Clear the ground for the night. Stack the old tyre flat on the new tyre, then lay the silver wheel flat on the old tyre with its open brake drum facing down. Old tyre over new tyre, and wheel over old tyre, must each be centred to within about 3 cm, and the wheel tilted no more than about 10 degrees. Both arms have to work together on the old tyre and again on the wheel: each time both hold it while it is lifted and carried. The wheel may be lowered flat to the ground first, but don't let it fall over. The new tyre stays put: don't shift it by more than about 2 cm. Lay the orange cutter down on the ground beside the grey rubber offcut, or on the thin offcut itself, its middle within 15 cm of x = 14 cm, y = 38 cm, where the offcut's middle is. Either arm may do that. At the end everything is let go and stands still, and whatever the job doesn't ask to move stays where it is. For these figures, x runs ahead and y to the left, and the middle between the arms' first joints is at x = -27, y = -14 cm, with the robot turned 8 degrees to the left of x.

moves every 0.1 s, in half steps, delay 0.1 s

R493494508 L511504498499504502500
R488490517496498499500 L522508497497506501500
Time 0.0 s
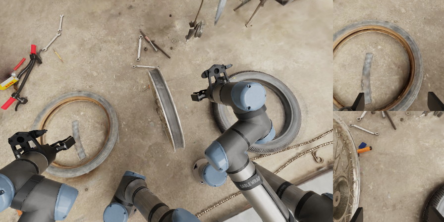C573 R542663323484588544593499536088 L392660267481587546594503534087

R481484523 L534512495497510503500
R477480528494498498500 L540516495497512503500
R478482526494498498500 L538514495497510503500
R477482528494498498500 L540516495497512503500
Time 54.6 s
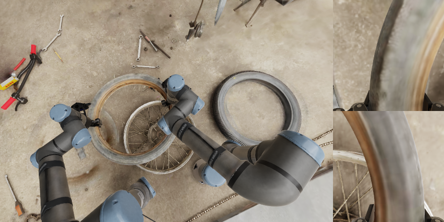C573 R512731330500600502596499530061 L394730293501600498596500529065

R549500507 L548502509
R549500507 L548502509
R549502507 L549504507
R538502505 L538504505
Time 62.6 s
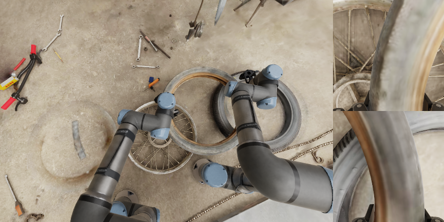C573 R621731342500600501596500530061 L502730306501600499596500529065

R547500504 L547504504
R549500505 L549504505
R549502505 L549504505
R549502505 L549504505
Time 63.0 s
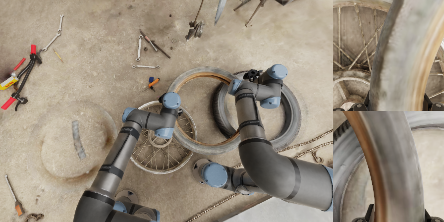C573 R626731342500600501596500530061 L507730306501600499596500529065

R541502504 L541504504
R541500504 L541504504
R542500502 L542504502
R544500503500502500490 L544504503
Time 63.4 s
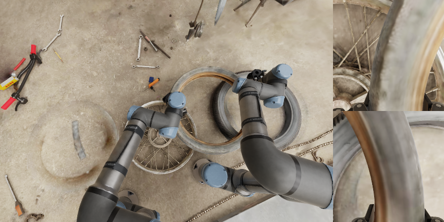C573 R631731342500600501596500530061 L513730306501600499596500529065

R546500502 L548504502
R548500502 L548504502
R550500503 L550504503
R550500503 L550504503
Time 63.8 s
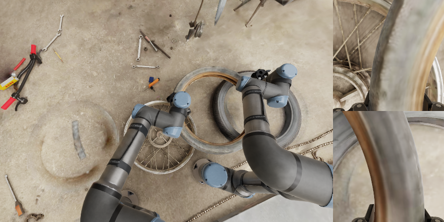C573 R637731343500600501596500529061 L519730307501600499596500529065

R549502505 L550504503
R541502504 L541504504
R541502504 L541506504
R541500504 L542506502
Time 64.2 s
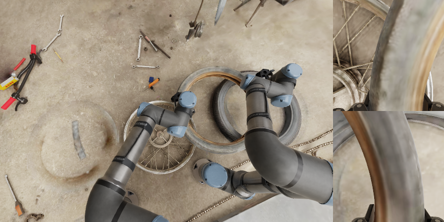C573 R643731343500600501596500529061 L524730307500600499596500529065

R545500504 L545504504
R547500504 L548504502
R550500503 L550504503
R550500503 L550504503
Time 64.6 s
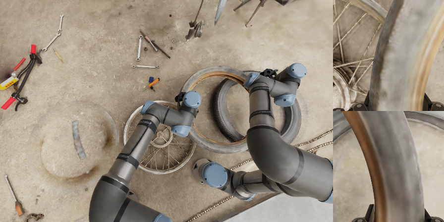C573 R647731343500600501596500529061 L529730307501600499596500529065

R550500503 L550506503
R550502503 L550506503
R541502504 L542506502
R541502504 L542506502
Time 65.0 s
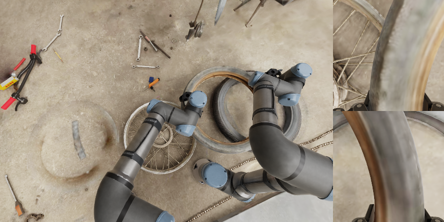C573 R653731343500600501596500529061 L535730307501600499596500529065

R541500504 L542504502
R544500503 L544504503
R548500502 L547504504
R548500502 L548504502
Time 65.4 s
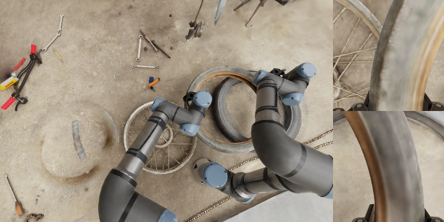C573 R658732344500600501596500529061 L540730308501600499596500529065

R550500503 L550506503
R550500503 L550506503
R550502503 L550506503
R541502504 L541506504
